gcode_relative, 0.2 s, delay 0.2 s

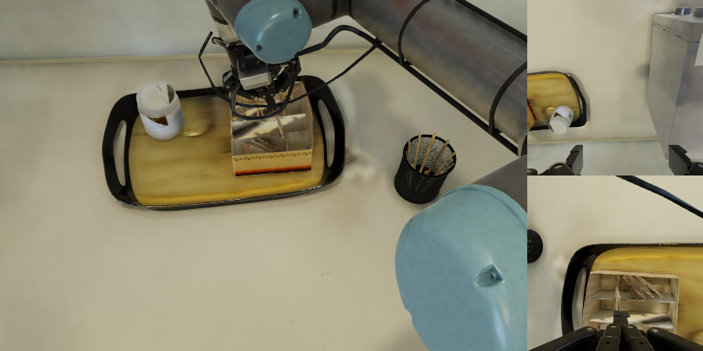R 575 11 168, 3 -21 -98, -12 97 -21, 1. L 372 464 424, 48 0 -88, 0 100 0, 88. Camera 0 0 855, 53 3 -85, 1 -100 -2

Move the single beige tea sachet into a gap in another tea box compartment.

T1 G91 G1 X-0.6 Y-5.3 Z-5.6 A0.0 B0.0 C0.0 S0.0
